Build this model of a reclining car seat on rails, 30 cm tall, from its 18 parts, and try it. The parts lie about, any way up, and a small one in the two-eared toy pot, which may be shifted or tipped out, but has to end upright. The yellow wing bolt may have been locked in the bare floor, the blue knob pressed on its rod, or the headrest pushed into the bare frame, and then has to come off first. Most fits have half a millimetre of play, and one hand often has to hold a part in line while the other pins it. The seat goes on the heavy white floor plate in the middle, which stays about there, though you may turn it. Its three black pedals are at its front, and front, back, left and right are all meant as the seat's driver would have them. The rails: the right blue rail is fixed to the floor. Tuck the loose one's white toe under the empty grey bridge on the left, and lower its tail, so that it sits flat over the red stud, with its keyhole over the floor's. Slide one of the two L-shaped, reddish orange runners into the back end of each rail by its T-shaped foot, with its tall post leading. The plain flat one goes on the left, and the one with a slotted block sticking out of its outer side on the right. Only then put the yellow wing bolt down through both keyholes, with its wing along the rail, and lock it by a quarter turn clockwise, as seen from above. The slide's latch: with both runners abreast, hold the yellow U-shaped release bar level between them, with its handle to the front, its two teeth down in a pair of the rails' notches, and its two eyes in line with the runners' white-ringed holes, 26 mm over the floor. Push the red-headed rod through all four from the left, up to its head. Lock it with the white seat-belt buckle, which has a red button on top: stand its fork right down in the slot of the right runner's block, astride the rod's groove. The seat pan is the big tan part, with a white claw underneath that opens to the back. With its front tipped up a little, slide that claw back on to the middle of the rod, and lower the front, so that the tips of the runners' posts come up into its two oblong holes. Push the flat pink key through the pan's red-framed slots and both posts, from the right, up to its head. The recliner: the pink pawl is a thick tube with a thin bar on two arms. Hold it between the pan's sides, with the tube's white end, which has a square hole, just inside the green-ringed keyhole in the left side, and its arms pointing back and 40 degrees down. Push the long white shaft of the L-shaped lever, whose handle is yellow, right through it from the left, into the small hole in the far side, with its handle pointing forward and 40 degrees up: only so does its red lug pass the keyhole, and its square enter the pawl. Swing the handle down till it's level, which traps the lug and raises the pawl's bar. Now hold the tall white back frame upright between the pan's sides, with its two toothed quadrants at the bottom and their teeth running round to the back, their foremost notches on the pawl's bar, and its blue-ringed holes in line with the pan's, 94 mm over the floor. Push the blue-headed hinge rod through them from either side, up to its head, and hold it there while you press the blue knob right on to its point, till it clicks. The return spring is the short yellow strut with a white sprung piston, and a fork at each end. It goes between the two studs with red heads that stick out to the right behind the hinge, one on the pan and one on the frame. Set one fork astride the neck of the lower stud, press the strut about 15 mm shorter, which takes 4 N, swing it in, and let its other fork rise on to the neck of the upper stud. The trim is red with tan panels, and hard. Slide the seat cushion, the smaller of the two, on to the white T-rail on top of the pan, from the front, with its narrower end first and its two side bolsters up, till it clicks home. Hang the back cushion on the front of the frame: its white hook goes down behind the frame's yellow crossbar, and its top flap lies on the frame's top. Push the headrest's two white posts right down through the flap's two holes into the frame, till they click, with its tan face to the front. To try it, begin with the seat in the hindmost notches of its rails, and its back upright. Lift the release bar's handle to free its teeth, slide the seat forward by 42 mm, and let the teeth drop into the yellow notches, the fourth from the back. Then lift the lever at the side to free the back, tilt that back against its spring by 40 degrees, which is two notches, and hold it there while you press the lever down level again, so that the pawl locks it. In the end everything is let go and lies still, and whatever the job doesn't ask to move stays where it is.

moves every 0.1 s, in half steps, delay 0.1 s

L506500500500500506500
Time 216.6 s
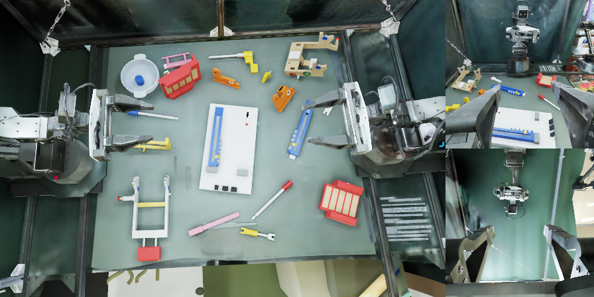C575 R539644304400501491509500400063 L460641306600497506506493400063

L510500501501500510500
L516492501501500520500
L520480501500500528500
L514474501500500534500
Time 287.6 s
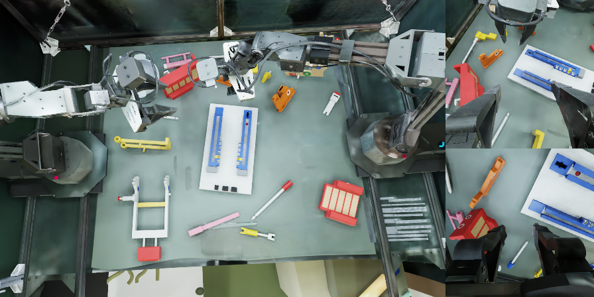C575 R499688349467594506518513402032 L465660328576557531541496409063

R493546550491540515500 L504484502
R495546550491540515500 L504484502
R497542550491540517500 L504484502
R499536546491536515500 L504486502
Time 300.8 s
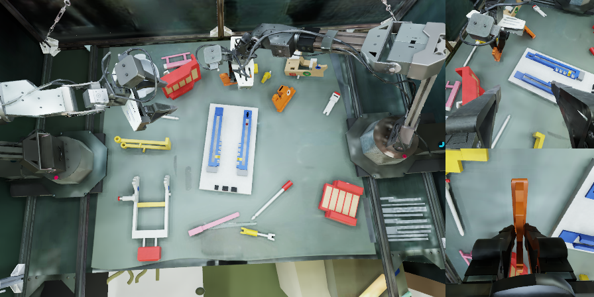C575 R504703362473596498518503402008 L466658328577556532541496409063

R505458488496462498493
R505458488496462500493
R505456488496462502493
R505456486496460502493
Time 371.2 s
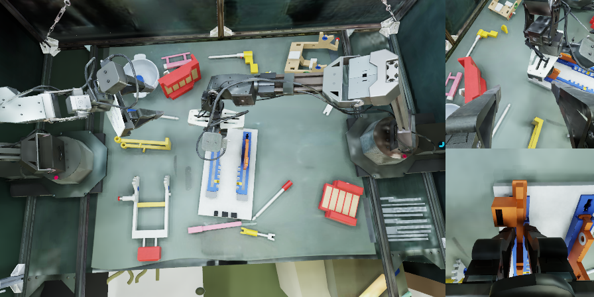C575 R492708316498596472599499489008 L458658325577556531540496409063

R498502532
R498504526
R497504524
R499504522
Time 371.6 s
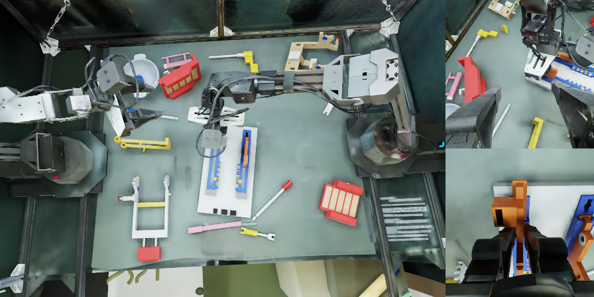C575 R491707318498596473599499489008 L458658325577556531540496409063

R499502522
R499506522
R499504522
R499504522
R499504522
R499506522
R499504522
R499504522
R500506528
R500506534
R501506544
R501506552
R500506556
R502510556
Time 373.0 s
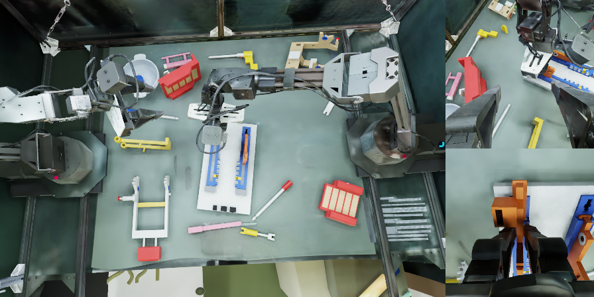C575 R491706322497596473599500489008 L458658325577556531540496409063

R503512554
R505518550
R506518538
R506520536
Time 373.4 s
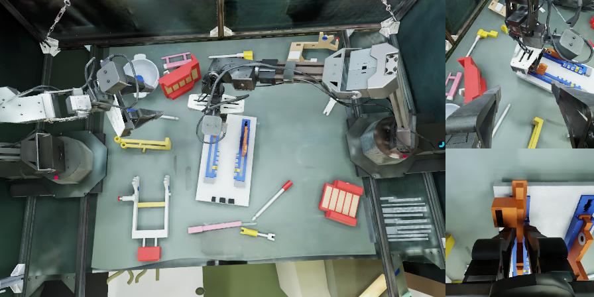C575 R491706327496596473599501488008 L458658325577556531540496409063

R504518534
R506520538
R506518534
R506522536
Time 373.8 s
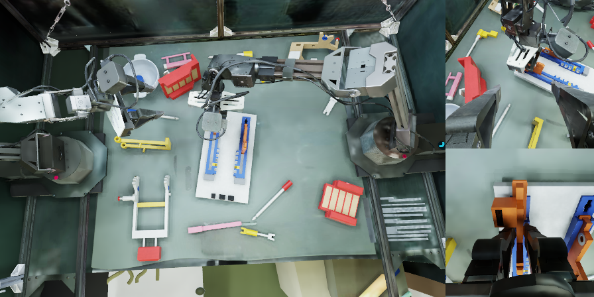C575 R491706329496596473599501488008 L458658325577556531540496409063

R504524534
R504522532
R506522530
R506520528
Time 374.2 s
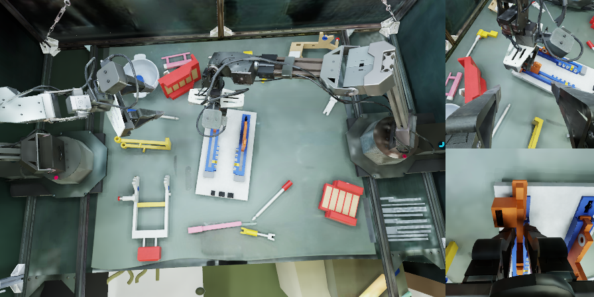C575 R491706331496596473599501488008 L458658325577556531540496409063

R506520526
R506520524
R505520522
R506520524
R505520522
R505520522
R505520522
R507520522
R507520522
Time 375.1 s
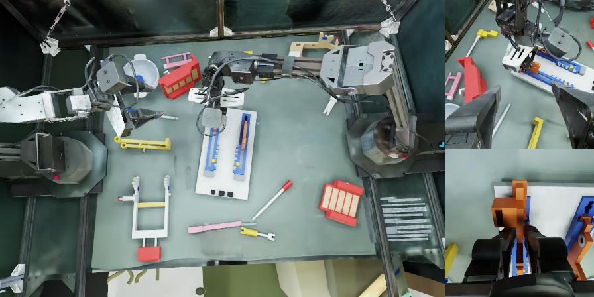C575 R491707331496596473599500488008 L458658325577556531540496409063

R507516520
R505514518
R505514518
R505514516
R505514516
R505512516
R505512516
R505514516
R505514516
R505512516
R505512516
R505514516
R503512516
R505512516
R505512516
R505512514
R505512516
R505514516
R505516514
R503518514
R503522512
R503522512
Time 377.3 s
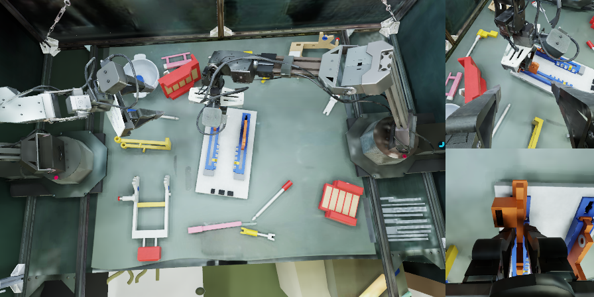C575 R491708332497596472599500488008 L458658325577556531540496409063

R503522510
R505520510
R507518510
R505518510
R505518510
R505518510
R505518510
R505518510
R507518510
R505518510
R507518512
R505518510
R507520510
R507518508
R505518510
R507518510502502496514
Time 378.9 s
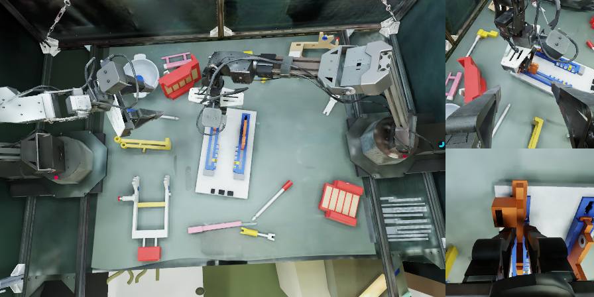C575 R491708332496596472599500488008 L458658325577556531540496409063

R507518508500502496510
R507518508500500496506
R510522505
R512522503500500494500
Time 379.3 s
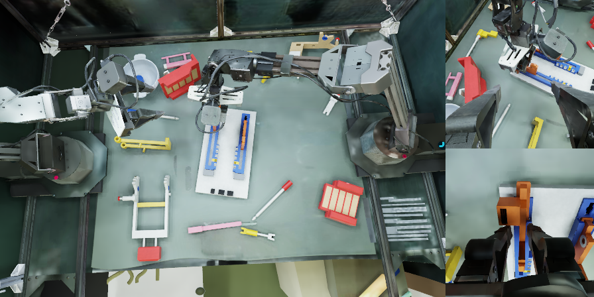C575 R490707333494596473599502487017 L458658325577556531540496409063

R514524501500500494500
R514524499500498494500
R514526501500498494500
R516526499500498492500
R514526499500500492500
R514526501500500492500
R514524501500500494500
R514526501500500492500
R516526499500498492500
R514526501500498492500
R514526501500500492500
R514526501500500494500
R514528499500498494500
R516528499500498492500
R516528501500500492500
R516528501500500492500
R514522501500500492500
R514514501500500492500
R510504499500498494500
R508494497500498494500
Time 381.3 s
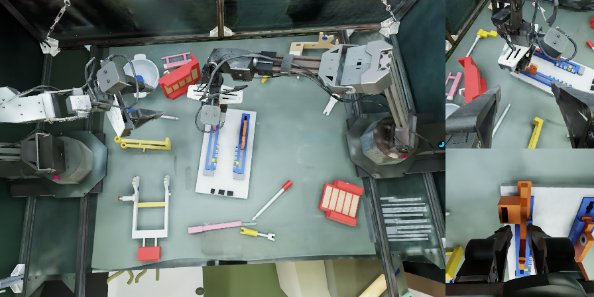C575 R490706333494596473599502487017 L458658325577556531540496409063

R508490504500498494500
R509490513502500494500
R514498531502500492482
R517506547502502492482
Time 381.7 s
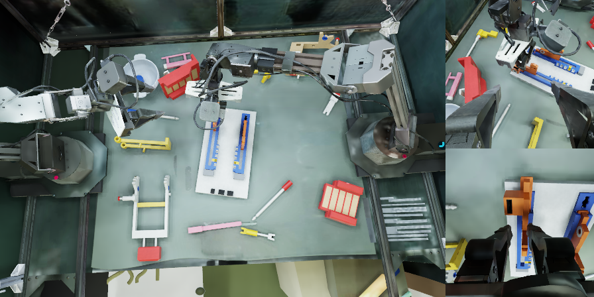C575 R489700335494596473599502488005 L458658325577556531540496409063

R520514557502500492495
R523522556502500492500
R519528541501498490500
R518534531501498490500
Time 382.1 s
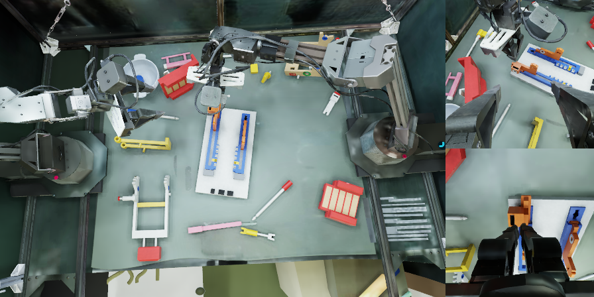C575 R490696344493597475599504486000 L458658325577556531540496409063

R516538525501498490500
R519540523499498488500
R519542521499498488500
R519544519499498488500
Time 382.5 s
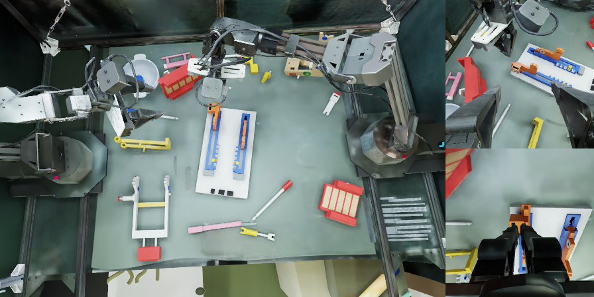C575 R491695348493597475599503486000 L458658325577556531540496409063

R515544511499498490500
R515544511499498488500
R515542513499498488500
R515544515499498488500
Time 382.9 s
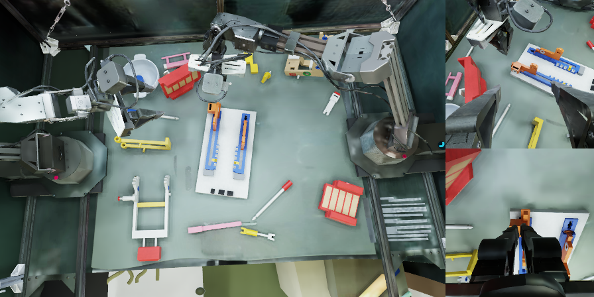C575 R491695350493597475599503486000 L458658325577556531540496409063

R515544511499498490500
R516544507499498490500
R514544503499498490500
R514546501499498490500
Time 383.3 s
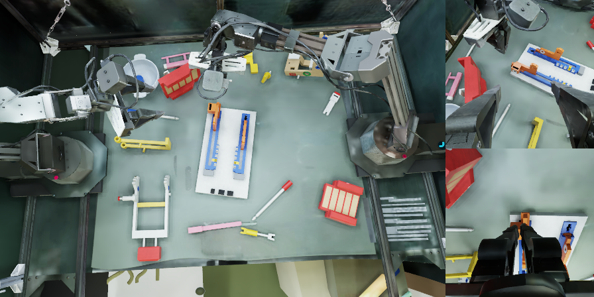C575 R491695352493597476599504486000 L458658325577556531540496409063

R514544499499498490500
R514544499499498490500
R514544499499498488500
R514544501499498490500
R514544499499498490500
R514544497497498490500
R516544499499498488500
R516546499499498488500
R516544497499498488500
R514544497497498490500
R500500500500500500500
R500500500
R502506498
R506516500
R508520499
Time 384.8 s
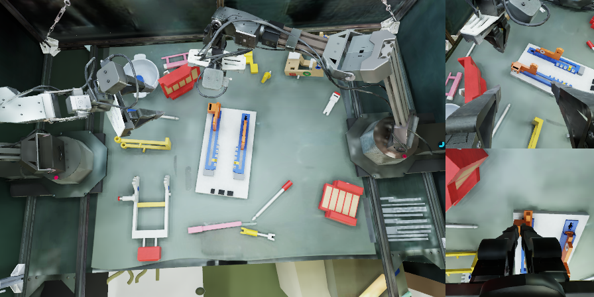C575 R490693352491597476599506486000 L458658325577556531540496409063

R508522499
R508520500
R508520499
R508522499498498494500
R508524499498498494500
R508522500500500494500
R508526499500500494500
R508526499500498494500
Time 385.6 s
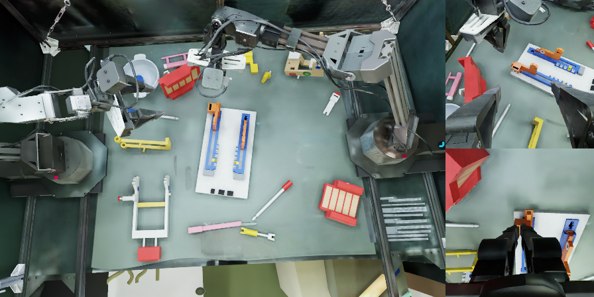C575 R490692352490597476599507486000 L458658325577556531540496409063

R510524501500498494500
R512526501499498492500
R512524501499500492500
R510524499500500494500
R508528499500498494500
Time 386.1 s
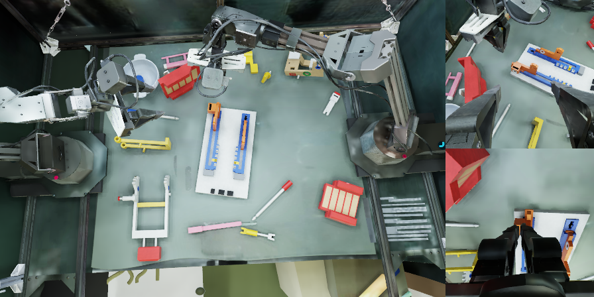C575 R490692352490597476599507486000 L458658325577556531540496409063

R510528501500498492500
R512528497499498492500
R512528499499500492500
R510528499499500492500
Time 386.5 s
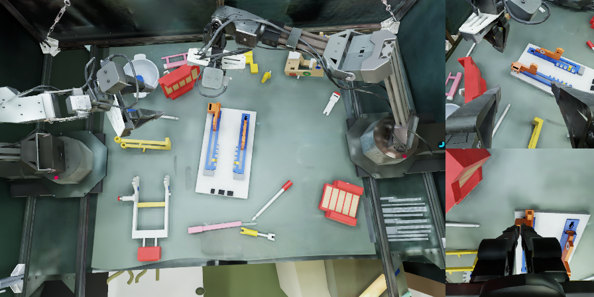C575 R490692352490597476599507486000 L458658325577556531540496409063

R510528499499498492500
R510528499500498492500
R510530499500500494500
R510530501499500492500
R512530499499500492500
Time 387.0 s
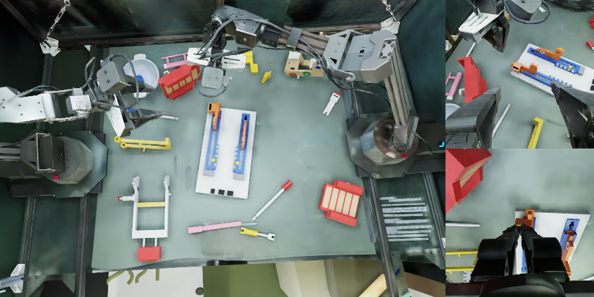C575 R490691352490597477599507486000 L458658325577556531540496409063

R512530497499498492500
R510530497499498492500
R512530497499498492500
R512530499499500492500
R512530497499500492500
R510530499499498492500
R512530497499498492500
R512530499499500492500
R510530499499500492500
R510530499499498492500
R512530499499498492500
R510530499499500492500
R510530499499500492500
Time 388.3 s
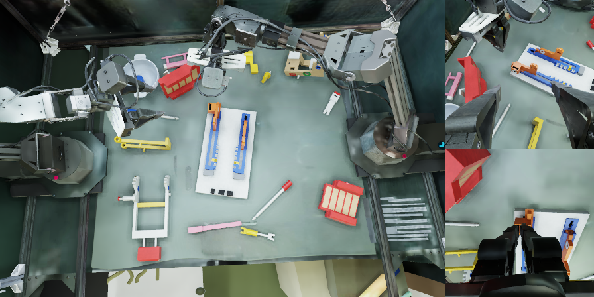C575 R490691352490597476599507486000 L458658325577556531540496409063

R510532501500500492500
R510530499500498494500
R510532499499498492500
R512530499499500492500
R512530499499500492500
R512530501499500492500
R512532499499500492500
R512532499499498492500
R512530501499500492500
R512532499499500492500
R512530499499500492500
R516540499499498490500
R518550499499498488500
R524568498497498484500
R530586498497498480500
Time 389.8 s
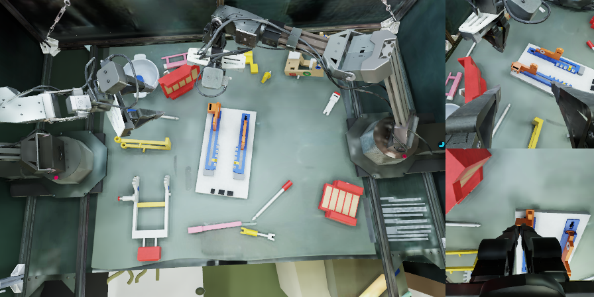C575 R490692352490597477599507486000 L458658325577556531540496409063

R532598498497498480500
R534600498495498478500
R530584498495498482500
R528580496497498484500
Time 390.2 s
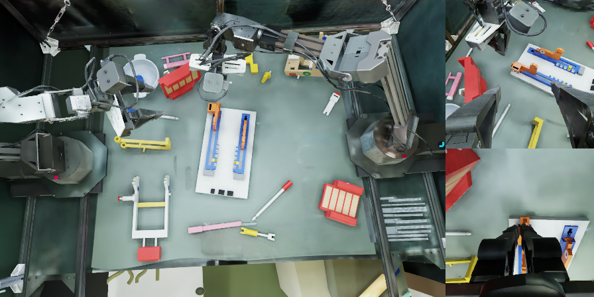C575 R492699352495597476599502486000 L458658325577556531540496409063

R524576496497498486500
R522574493497498486500
R525570492497498486500
R523568491497498486500
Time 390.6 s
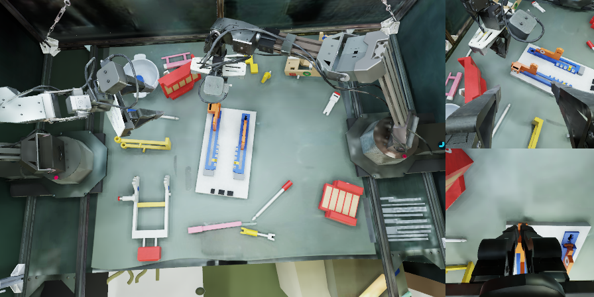C575 R493703352495597476599502486000 L458658325577556531540496409063

R522568493497498486500
R522566493497498486500
R523566489497498486500
R525568490497496488500
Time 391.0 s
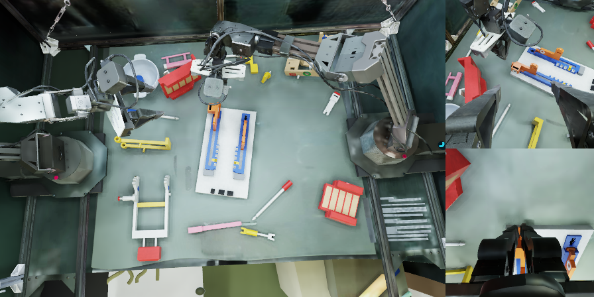C575 R492705353496597476599501485000 L458658325577556531540496409063

R525562492497496488500
R525556492497498486500
R525552492497498486500
R523552491497498488500
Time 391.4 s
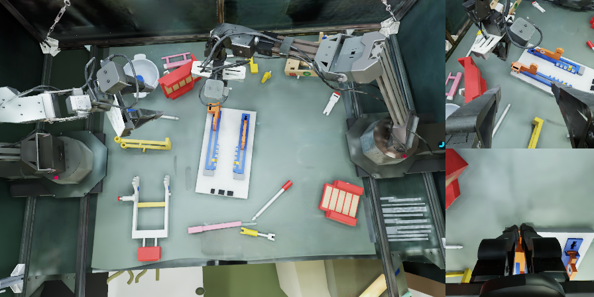C575 R493707352495597476599501486000 L458658325577556531540496409063

R523552491497498488500
R525552492497498486500
R525550492497498486500
R525550492497498486500
R523550491497498486500
R523550491497498486500
R522548493497498488500
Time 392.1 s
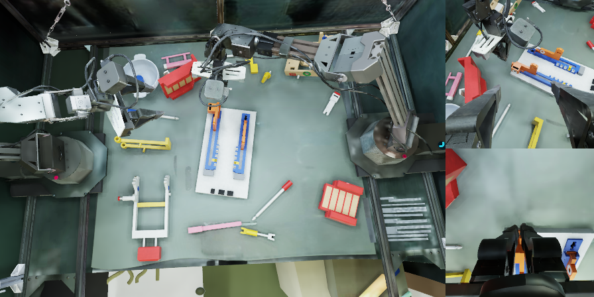C575 R493707352496597476599500486000 L458658325577556531540496409063

R520548493499498488500
R520546493499498488500
R520546493499498488500
R522548493497498488500
R521546491497498488500
R521546491497498488500
R521548491497498488500
R521546491497498488500
R521546491497498488500
R522548493497498488500
R522548493497498488500
R521546491497498488500
R500500500500500500500
R500500500
R502504498
R508516500
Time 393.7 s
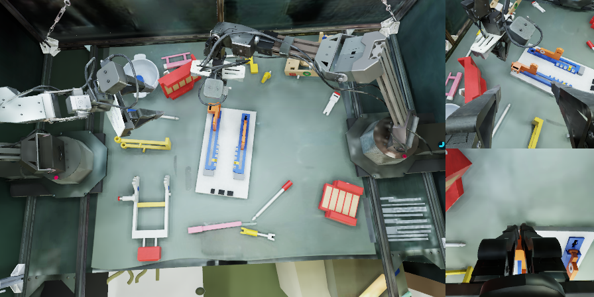C575 R492705353494597476599503486000 L458658325577556531540496409063

R510520499500498494500
R510520497
R512522497498498494500
R512522497498498494500
R514512497500500494500
R516502499500500494500
